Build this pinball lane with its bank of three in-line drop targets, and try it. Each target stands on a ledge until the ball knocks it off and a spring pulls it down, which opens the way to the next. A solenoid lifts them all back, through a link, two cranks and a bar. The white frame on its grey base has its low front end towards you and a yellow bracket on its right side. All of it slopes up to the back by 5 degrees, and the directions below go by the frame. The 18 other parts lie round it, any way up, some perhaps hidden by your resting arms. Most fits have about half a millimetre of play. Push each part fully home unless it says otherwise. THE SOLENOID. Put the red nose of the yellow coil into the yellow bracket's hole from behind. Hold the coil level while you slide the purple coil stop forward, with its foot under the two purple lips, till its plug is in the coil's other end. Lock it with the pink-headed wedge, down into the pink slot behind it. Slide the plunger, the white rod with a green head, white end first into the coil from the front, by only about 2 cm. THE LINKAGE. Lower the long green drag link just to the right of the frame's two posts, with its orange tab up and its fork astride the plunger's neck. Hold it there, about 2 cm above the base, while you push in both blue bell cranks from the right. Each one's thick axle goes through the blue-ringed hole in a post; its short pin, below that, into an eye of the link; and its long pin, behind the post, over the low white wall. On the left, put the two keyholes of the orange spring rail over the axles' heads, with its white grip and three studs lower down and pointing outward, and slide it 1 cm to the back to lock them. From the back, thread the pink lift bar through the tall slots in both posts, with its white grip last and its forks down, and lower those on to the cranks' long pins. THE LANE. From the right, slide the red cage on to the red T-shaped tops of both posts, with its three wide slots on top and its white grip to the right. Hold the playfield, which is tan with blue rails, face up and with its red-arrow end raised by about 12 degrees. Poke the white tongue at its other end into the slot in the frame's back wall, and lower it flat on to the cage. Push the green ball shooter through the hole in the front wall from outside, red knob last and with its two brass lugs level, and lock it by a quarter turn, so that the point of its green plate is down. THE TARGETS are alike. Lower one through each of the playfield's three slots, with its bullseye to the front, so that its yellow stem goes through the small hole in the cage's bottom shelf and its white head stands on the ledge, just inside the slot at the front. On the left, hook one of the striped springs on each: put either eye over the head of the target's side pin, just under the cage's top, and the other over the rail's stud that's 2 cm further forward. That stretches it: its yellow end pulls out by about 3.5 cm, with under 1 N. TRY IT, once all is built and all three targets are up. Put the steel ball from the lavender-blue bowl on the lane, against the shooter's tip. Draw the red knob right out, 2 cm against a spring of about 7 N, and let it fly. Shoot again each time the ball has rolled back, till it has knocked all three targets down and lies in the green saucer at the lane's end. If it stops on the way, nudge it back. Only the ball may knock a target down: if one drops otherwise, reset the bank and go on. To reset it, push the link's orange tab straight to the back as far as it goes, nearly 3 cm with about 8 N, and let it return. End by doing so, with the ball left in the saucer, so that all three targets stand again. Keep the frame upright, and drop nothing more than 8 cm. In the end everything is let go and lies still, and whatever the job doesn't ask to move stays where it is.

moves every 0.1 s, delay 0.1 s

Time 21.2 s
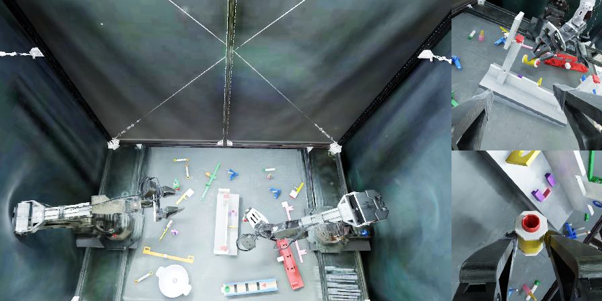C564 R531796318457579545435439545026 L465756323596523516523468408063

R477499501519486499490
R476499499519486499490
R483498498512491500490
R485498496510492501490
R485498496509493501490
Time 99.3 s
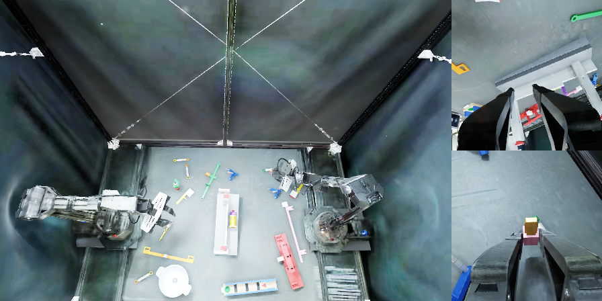C564 R562804373430559539536482592014 L453773306545589502542477588018

R501485519515499484490
R501483516514499483490
R501481514512499483490
R500477510511498483490
R500476507510498483490
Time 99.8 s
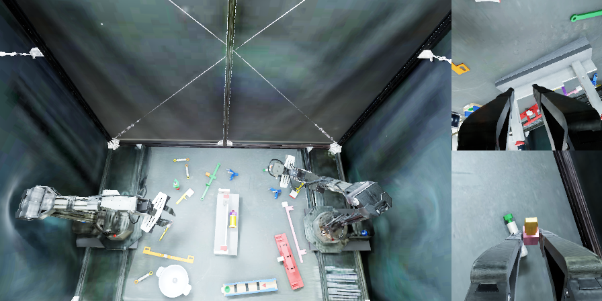C564 R565800379449569551521453586014 L453773306545589502542477588018

R498475500507496482490
R498476494505495482490
R496477487503493482490
R496479483500492483490
R494481479498490484490
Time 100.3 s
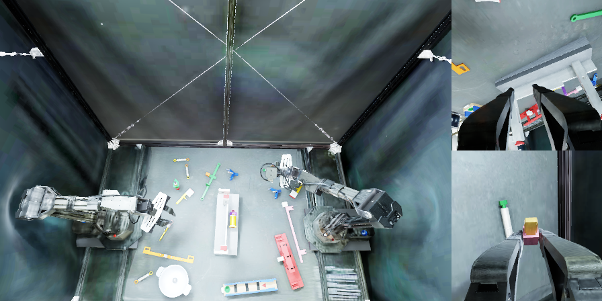C564 R566794376465578551498444583014 L453773306545589502542477588018

R493483477497489485490
R493486476497489485490
R492488476496488485490
R492489476496487485490
R492491477496487486490
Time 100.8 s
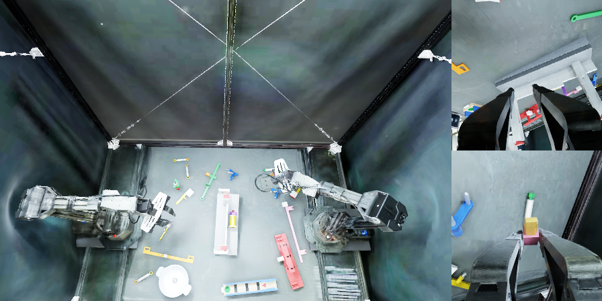C564 R566790364480589542467454583014 L453773306545589502542477588018

R492494479497487485490
R492496481497487485490
R491499484498487484490
R490501487499488484490
R489506492501488483490
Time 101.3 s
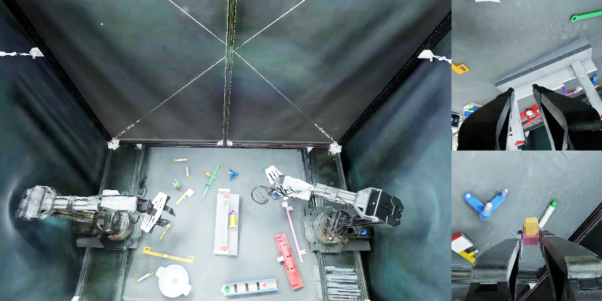C564 R564790355496594534441471575014 L453773306545589502542477588018

R487508495503487483490
R484511500506487483490
R482514503507487484490
R480516504508487484490
R479517503509488485490
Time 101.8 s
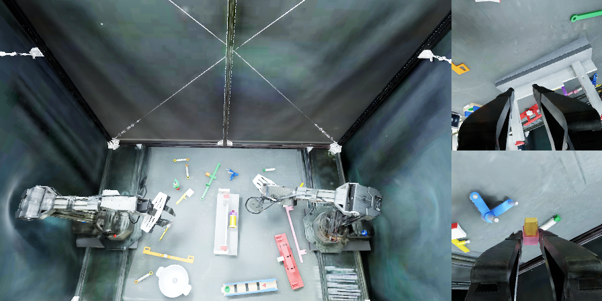C564 R560796353515590540421487560014 L453773306545589502542477588018

R480515503509489486490
R481512502508489489490
R485508502507492492490
R487505502506494494490
R488504502505495496490
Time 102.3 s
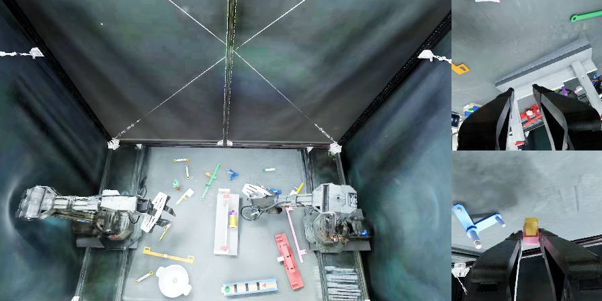C564 R553803353526581552411498546014 L453773306545589502542477588018

R489502502505495497490
R490502501504496498490
R493500502503497499490
R492499501503498499490
R492500501503498499490
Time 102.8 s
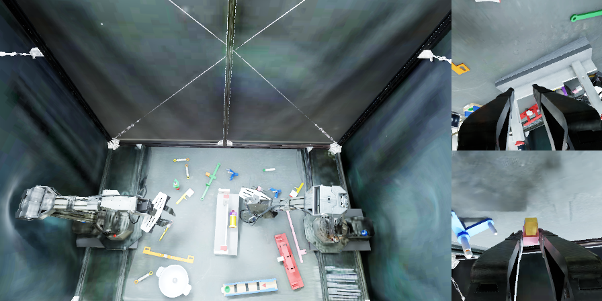C564 R551805353527577558409502541014 L453773306545589502542477588018

R491500501503497499490
R493499501503497500490
R494497502
R495496502
R497496502
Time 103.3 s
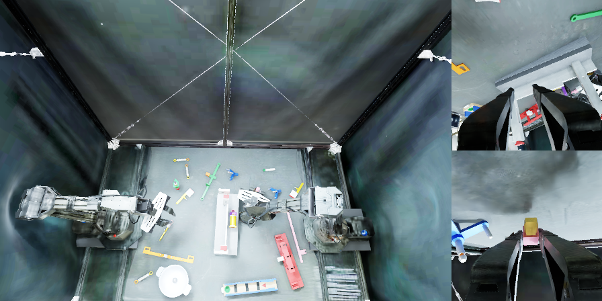C564 R549807353527575561407504537014 L453773306545589502542477588018

R497496501
R497496501
R497496501
R497496501
R497496501
R497496501
R497496501
R497496501
R497497501
R498496501
R497501501
R497505501
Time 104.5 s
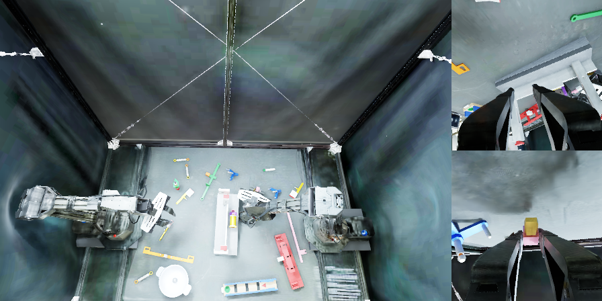C564 R549806353527575561407503537014 L453773306545589502542477588018

R498507501
R499508501
R500507501
R500507501
R501507501
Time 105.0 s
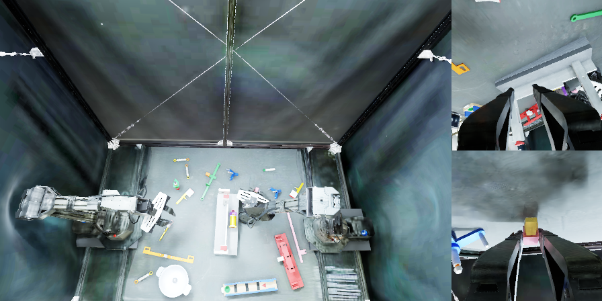C564 R548809353526575561407502537014 L453773306545589502542477588018

R501508501
R501506500
R502503500
hold
hold
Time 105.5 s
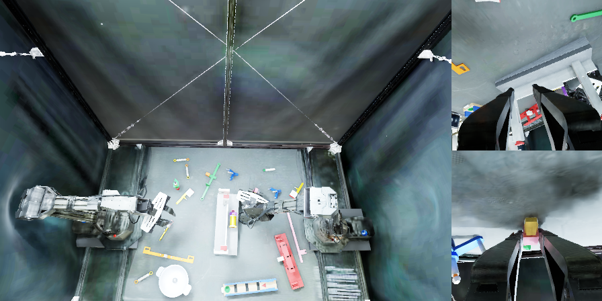C564 R548811354526575561407501537014 L453773306545589502542477588018

hold
hold
R501500500500500499514
R500500500499500499512
R500500500500500499509
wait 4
R497495497500500501515
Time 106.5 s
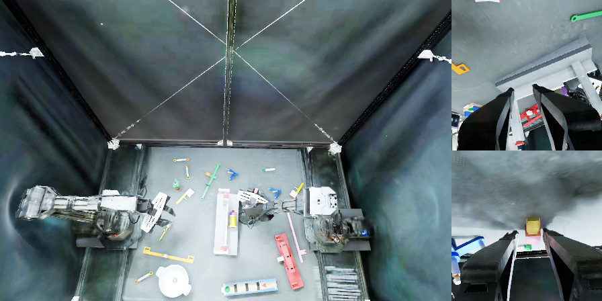C564 R549812353527574561407502538025 L453773306545589502542477588018

R495491493500500501515
R492483487499500501508
R490475482
R497472487495502501500
R506472492490505500500
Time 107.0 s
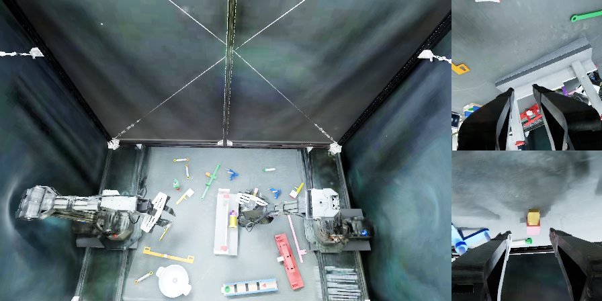C564 R547807349528575560407504538039 L453773306545589502542477588018

R517474500485508500500
R524476505481509501500
R525478505479509504500
R525478502478508505500
R523479498478506507500
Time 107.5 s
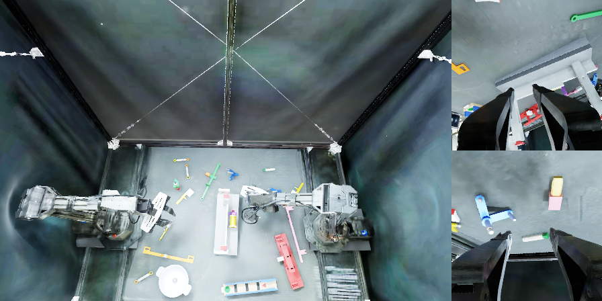C564 R554798348532587538410515542039 L453773306545589502542477588018

R521480496478505508500
R517482494479504509500
R514483494479504510500
R510487494479503510500
R507489495478502510500
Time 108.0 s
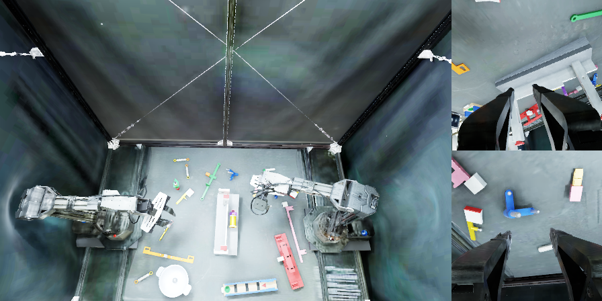C564 R561790346523597507410518539039 L453773306545589502542477588018

R501493496478502510500
R496493498479502511500
R492496502479502511500
R489500504478502510500
R488504507478503510500
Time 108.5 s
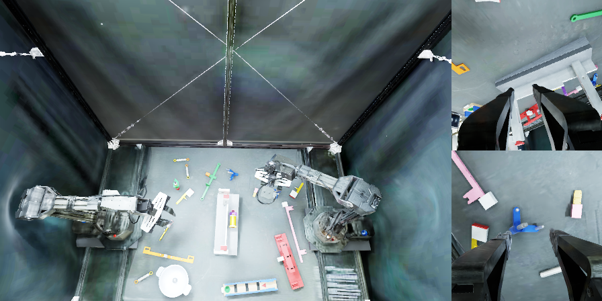C564 R562788345509596473407518532039 L453773306545589502542477588018

R487507509478503510500
R486510511478503509500
R486512513478503509500
R487514515478504510500
R487515517478504511500
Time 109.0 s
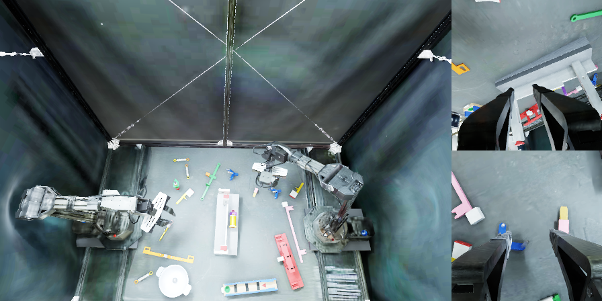C564 R556794348498582443405517527039 L453773306545589502542477588018

R489516519479505512500
R490516520480505513500
R493509514488505509500
R494507513490505509500
R494506513490504510500
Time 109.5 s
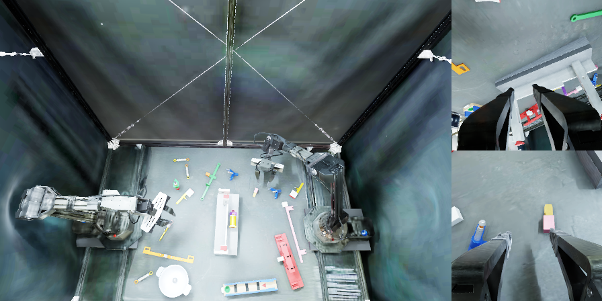C564 R554801353486565426405512528039 L453773306545589502542477588018

R495507514490504510500
R497505514491505509500
R497504512493505507500
R498502510495504506500
R498501509496504506500
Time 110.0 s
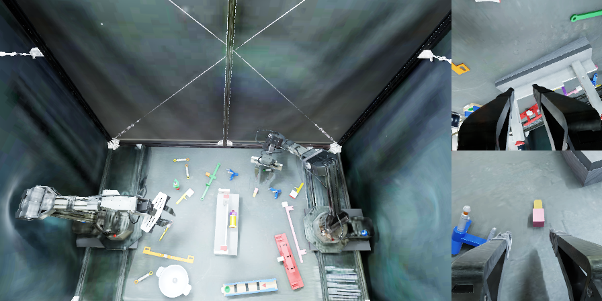C564 R552805357477553418405505530039 L453773306545589502542477588018

R498499508497503505500
R499499508497503505500
R499500508497503505500
R499500510497504505500
R499498508498503504500
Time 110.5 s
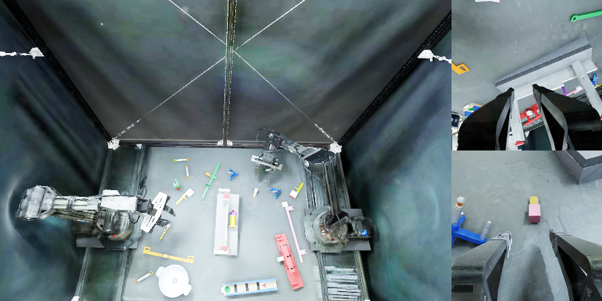C564 R552807358473548417405502532039 L453773306545589502542477588018

R499497507499503503500
R499496505499502502500
R499496504
R499495504500502502500
R499495504
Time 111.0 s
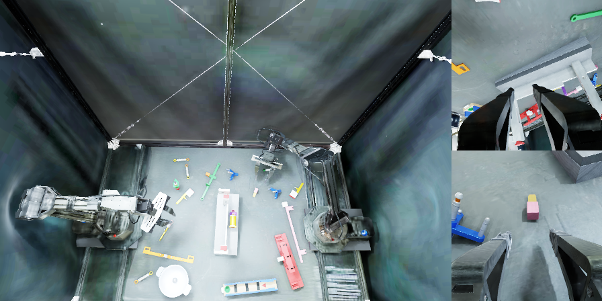C564 R551807359472546416405502533039 L453773306545589502542477588018

R499496504
R499496504
R499496504
R499496504
R499496504
R500496504
R500497503
R500497502
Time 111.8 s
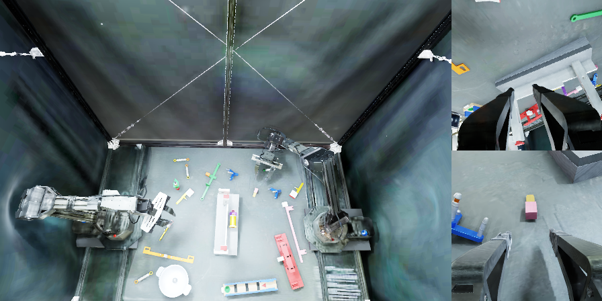C564 R551807360470546416406501534039 L453773306545589502542477588018

R500497501
R499497501
R499497501
R500497501
R500497501
R500497501
R500497501
R500497501
R500497501
R500498501
R500497501
R496502494500500501500
R494506488499501501500
R494506487
R494506485498500500500
R494506484
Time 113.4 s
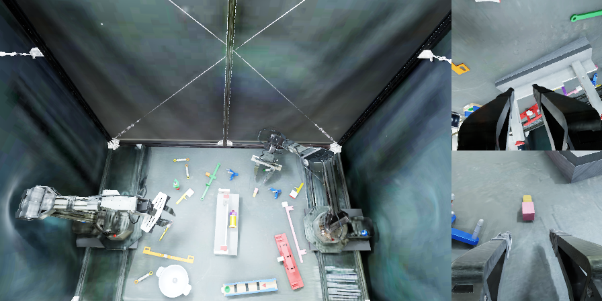C564 R550808359468545417407499536039 L453773306545589502542477588018

R495506485
R496505486
R496504487
R497504487
R497503488
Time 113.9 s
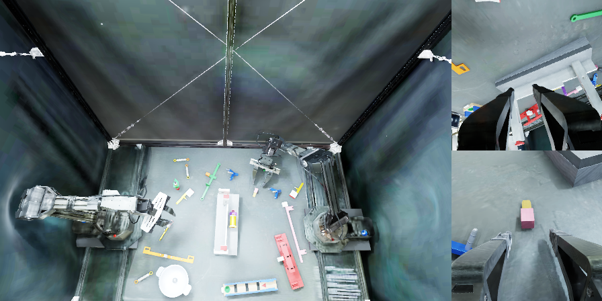C564 R548810355467544417407500536039 L453773306545589502542477588018

R497503489
R497503489
R498503488
R499502490
R499500492
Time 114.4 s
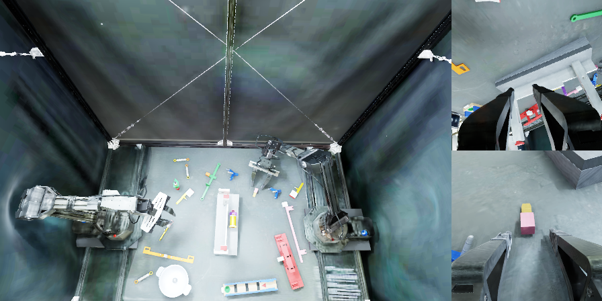C564 R547812352467544417407500536039 L453773306545589502542477588018

R499499494
R500499494
R500499494
R500499494
R500499495
R499499494
R499499494
R500499495
R500499495
R500499495
R500499495
R500499495
R500500496
R500500497
hold
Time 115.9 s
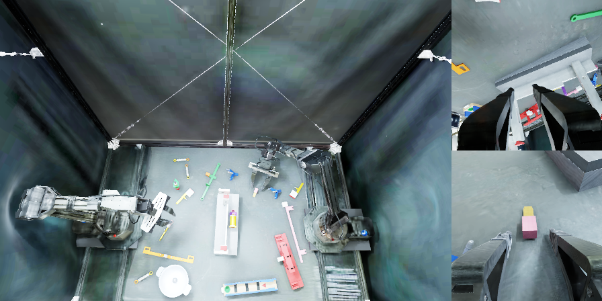C564 R547812351468544416407500536039 L453773306545589502542477588018

hold
hold
R500499499499500500462
R500499499499500500462
R500499500499500500476
R500499500500501500487
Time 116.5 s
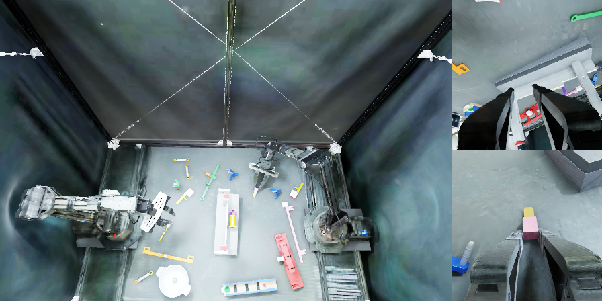C564 R547812351468543416407500536014 L453773306545589502542477588018

R499499500500500500487
R500499500500500500487
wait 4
R500492501
R499485501
R500476498501499499490
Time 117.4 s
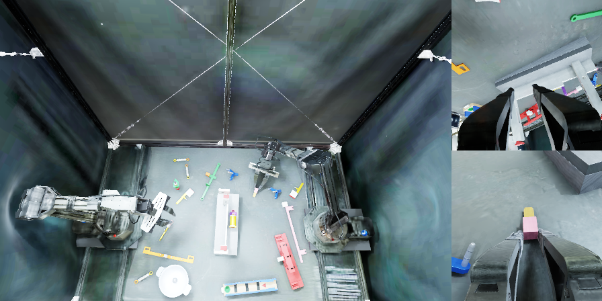C564 R547811351468543416407500535014 L453773306545589502542477588018

R500470495501498497490
R501477485504494492490
R502486476507490487490
R503494472510488485490
R504497472512487484490
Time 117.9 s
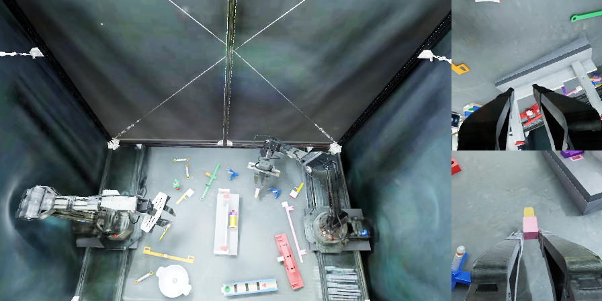C564 R548801346479551417405508529014 L453773306545589502542477588018

R506498476513488485490
R507498478514488486490
R508497480516489487490
R508497481517489487490
R508496484518490488490
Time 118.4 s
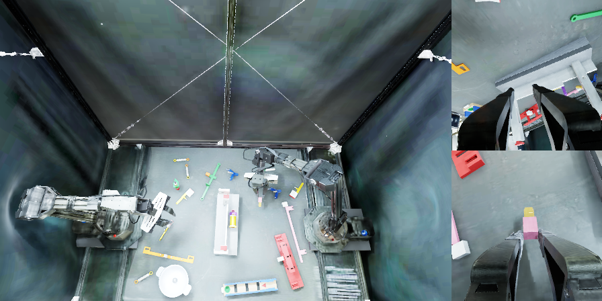C564 R550799336506570429404524515014 L453773306545589502542477588018

R508495486519490490490
R507495488520490491490
R506494490520491493490
R505492492521491495490
R504491493521492496490
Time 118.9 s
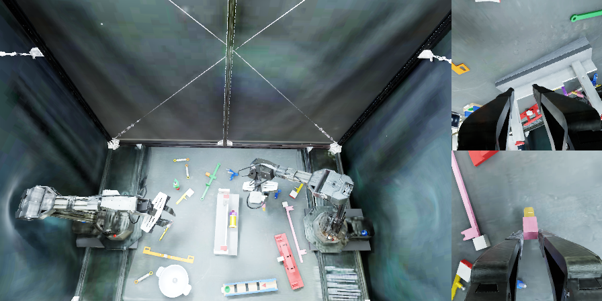C564 R553795330525585454406533510014 L453773306545589502542477588018

R502490495522492498490
R501489496522492499490
R499488497522492501490
R497487498522493503490
R493485498522493505490
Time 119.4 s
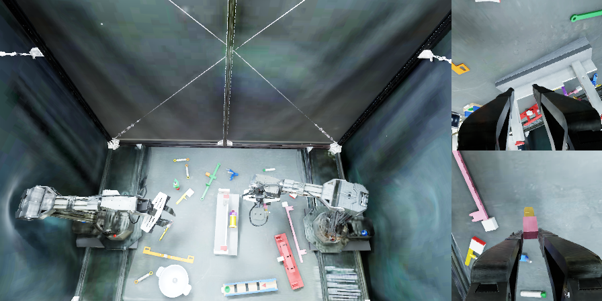C564 R554789328529595487405530511014 L453773306545589502542477588018

R490484498522493507490
R485483497521493509490
R481481497520493510490
R474482496518493511490
R466482496517494512490
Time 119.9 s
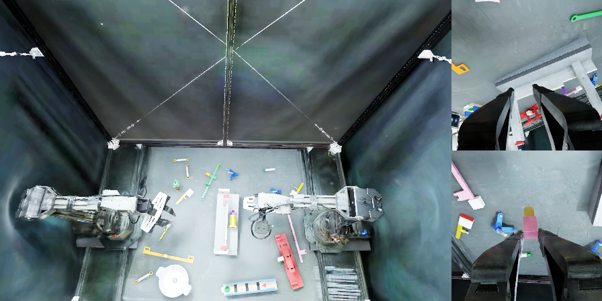C564 R548779326515597522401513509014 L453773306545589502542477588018

R470486497512495510490
R464492498508496507490
R458498500505498505490
R454503500504499504490
R467504500503499503490
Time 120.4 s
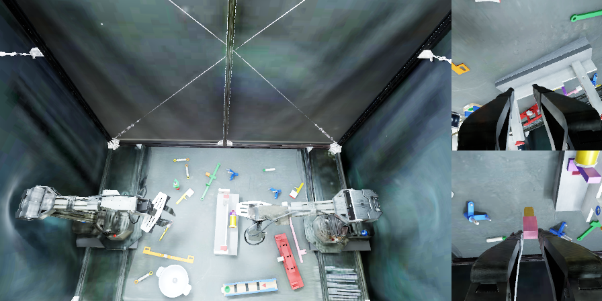C564 R536776324504594533400503505014 L453773306545589502542477588018

R472506501
R472507501
R472509502
R475508501
R480507502
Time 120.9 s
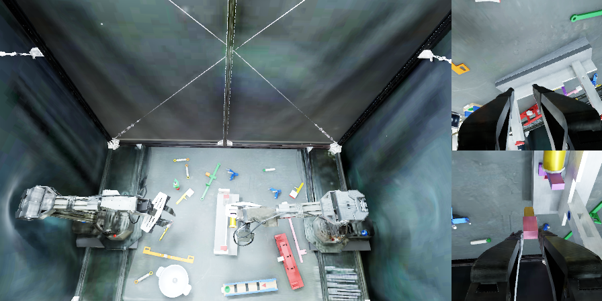C564 R526778324502594534400501505014 L453773306545589502542477588018

R483506502
R484505502
R485505502
R486506502
R486506502
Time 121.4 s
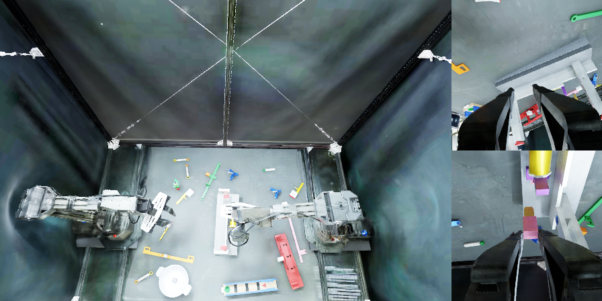C564 R522779324502594534400501505014 L453773306545589502542477588018

R486505502
R488504502
R490503502
R491503502
R492502502
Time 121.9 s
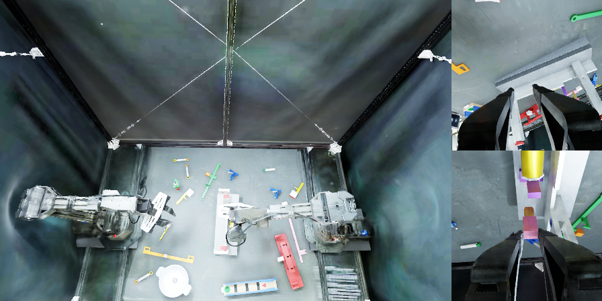C564 R520780324502594534400501505014 L453773306545589502542477588018

R493503502
R493502502
R493502502
R493502502
R493502502
R493502502
R493503502
R495502502
R497501501
R497501501
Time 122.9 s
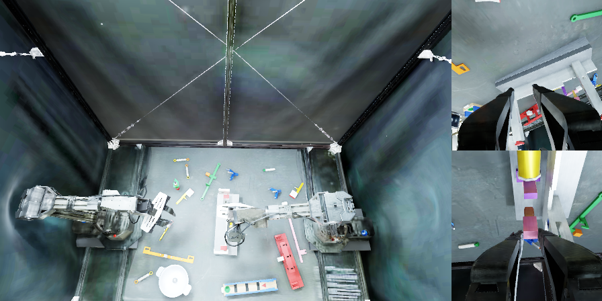C564 R519781324502594535400501504014 L453773306545589502542477588018

R498501501
R497501501
R498501501
R498501501
R498501501
R498500501
R498500501
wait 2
R498500501
R498504500
R499508501
R499511501
R502514502
R504515501
R505516501500501498490
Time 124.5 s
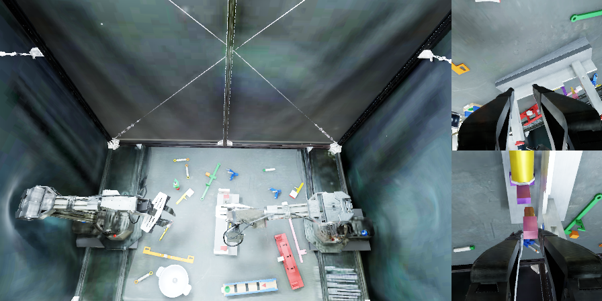C564 R517784324500594535400499504014 L453773306545589502542477588018

R504515502
R504516502
R505516501
R505516501
R505511501
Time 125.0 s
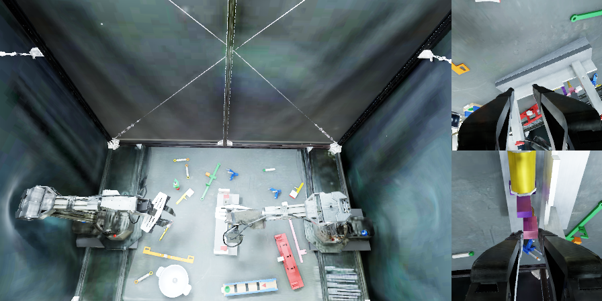C564 R517788324501594535400499504014 L453773306545589502542477588018

R505511501
R505511501
R504511501
R505512501
R505511501
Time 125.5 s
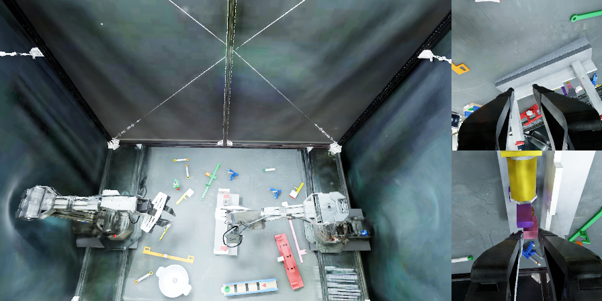C564 R517791324501594535400499504014 L453773306545589502542477588018

R505512502
R506509502
R506507501
R505505501
R505505501
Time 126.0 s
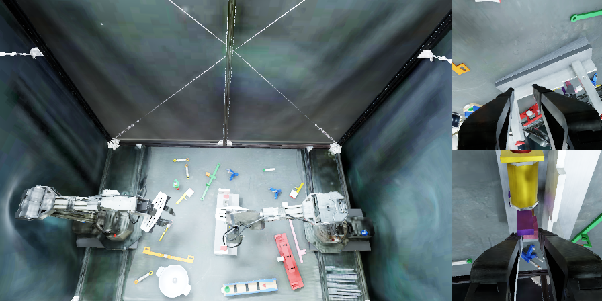C564 R517793324501594535400499504014 L453773306545589502542477588018

R505505501
R505504501
R505504501
R505504501
R504503501
R502502501
R502501500
R501501500
